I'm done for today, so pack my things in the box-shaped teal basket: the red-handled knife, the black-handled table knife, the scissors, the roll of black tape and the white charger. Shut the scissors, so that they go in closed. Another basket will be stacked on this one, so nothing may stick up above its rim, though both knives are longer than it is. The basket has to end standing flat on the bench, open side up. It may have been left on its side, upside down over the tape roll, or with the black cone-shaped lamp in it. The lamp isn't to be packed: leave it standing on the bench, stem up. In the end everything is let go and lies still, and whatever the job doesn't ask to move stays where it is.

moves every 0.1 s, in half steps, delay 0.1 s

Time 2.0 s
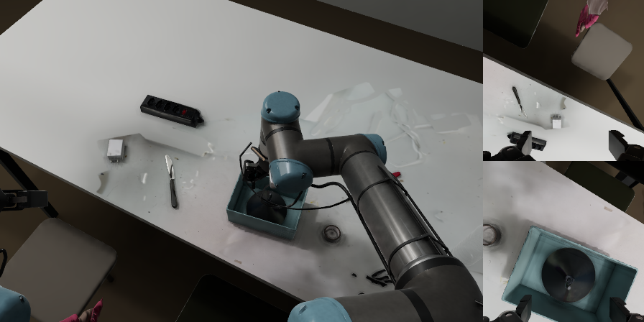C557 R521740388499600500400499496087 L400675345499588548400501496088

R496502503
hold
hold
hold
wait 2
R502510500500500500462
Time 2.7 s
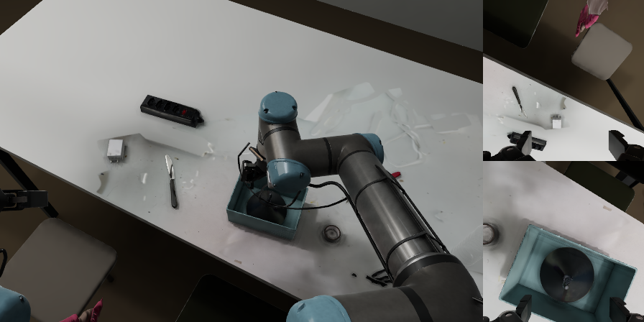C557 R520741389499600500400499496087 L400675345499588548400501496088

R500522500500500500462
R500534500500500500462
R500544500
R500548500500500500473
R500550500500500500488
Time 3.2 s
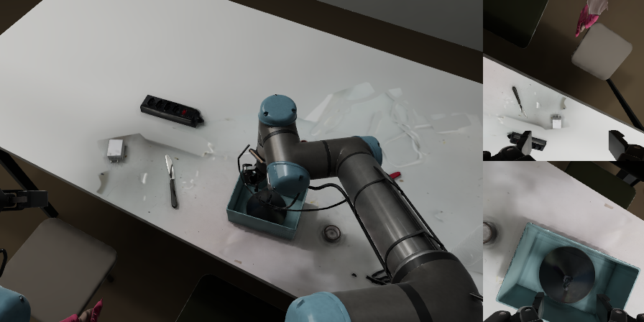C557 R520744389499600500400499496056 L400675345499588548400501496088

R500550498
R500550498
R498550498
R498550498
R498546498
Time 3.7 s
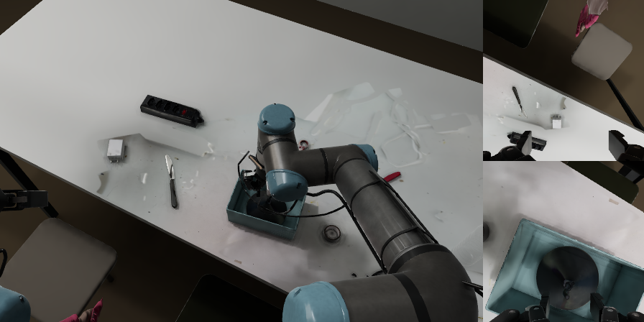C557 R520751389499600500400499496049 L400675345499588548400501496088

R498540498
R500534498
R500530498
R500522498498500500460
R499516496498500500460
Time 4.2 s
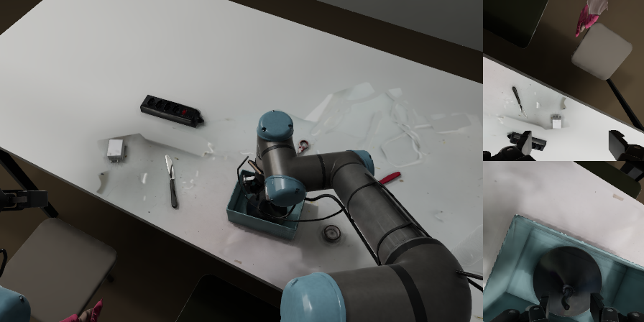C557 R520756390499600500400499496049 L400675345499588548400501496088

R499510496498500500460
R499508496
R499506496500500500460
R499504496500500500475
R500504498500500500484
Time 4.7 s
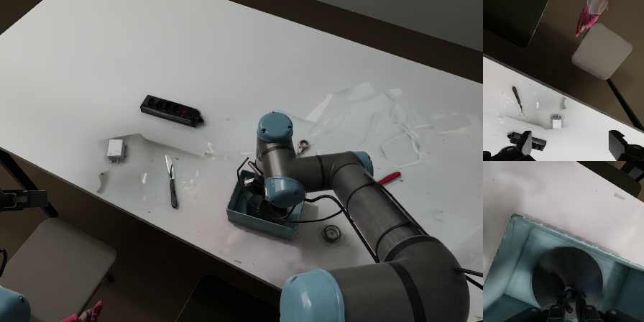C557 R520757390499600500400499496016 L400675345499588548400501496088

R499502496500500500484
R501502496500500500484
R501502496
R501502496
R501502496
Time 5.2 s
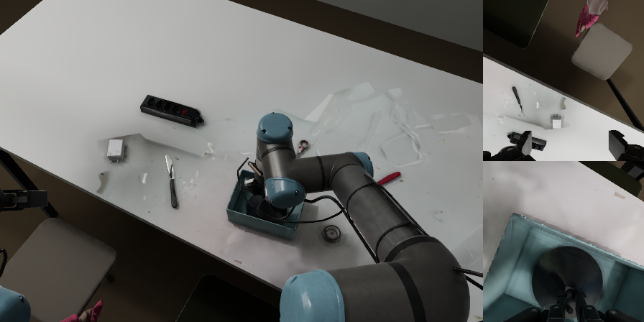C557 R520757390499600501400499496016 L400675345499588548400501496088

R501502496
R499476496
R499448496
R499404496
R500366500
R500342500
R500326500
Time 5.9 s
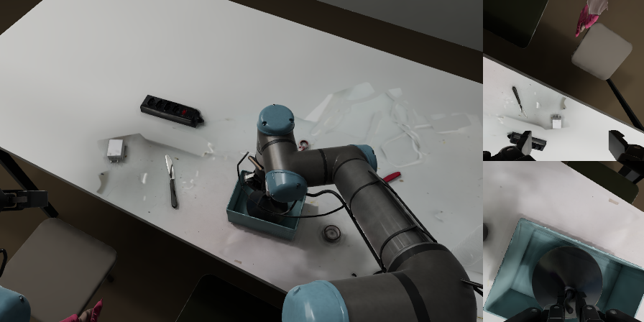C557 R520748389499600500400499496016 L400675345499588548400501496088

R500318498
R500358498
R500356498
R500398498
R500428498
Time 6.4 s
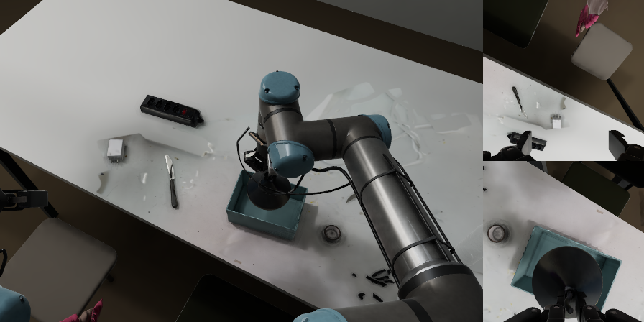C557 R520725390499600500400499496016 L400675345499588548400501496088

R500456498
R500476498
R500486498
R500492500
hold
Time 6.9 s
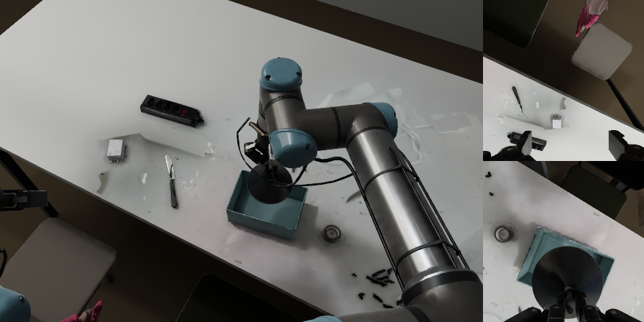C557 R520718389499600500400499496016 L400675345499588548400501496088

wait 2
R500504500
R500504500
R500504500
R500504498
R500504498
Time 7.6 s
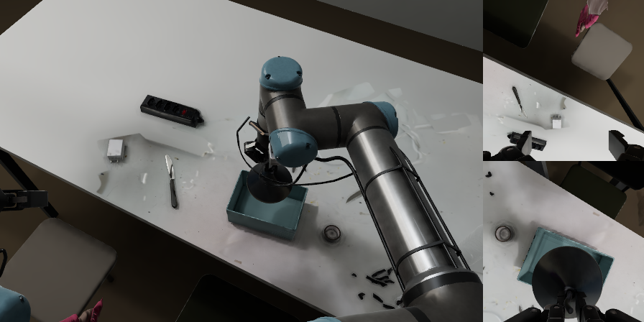C557 R520717389499600501400499496016 L400675345499588548400501496088

hold
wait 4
R496502515
R486510551
R468526604
R448550660
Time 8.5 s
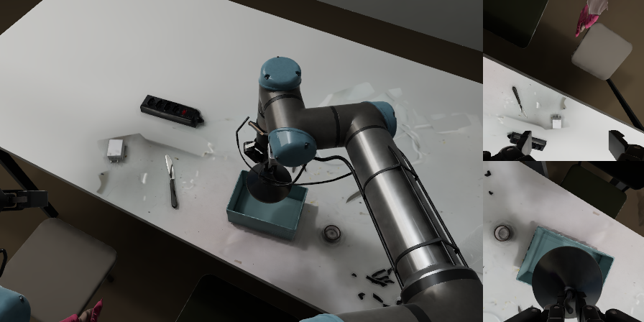C557 R519718391499600500400499496016 L400675345499588548400501496088

R429580705
R413612732
R428596685
R423616682
R423626668
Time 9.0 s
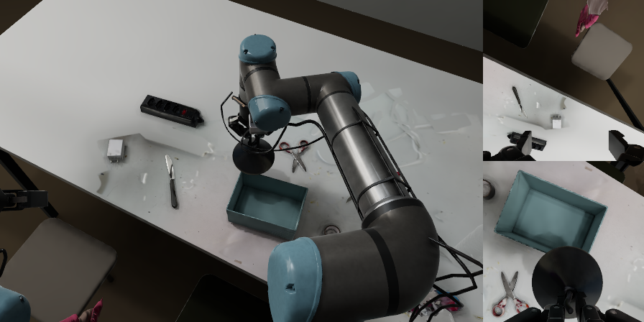C557 R509730419499600500400499496016 L400675345499588548400501496088

R427628653
R438612623500498500490
R458580583
R473550549
R486526526
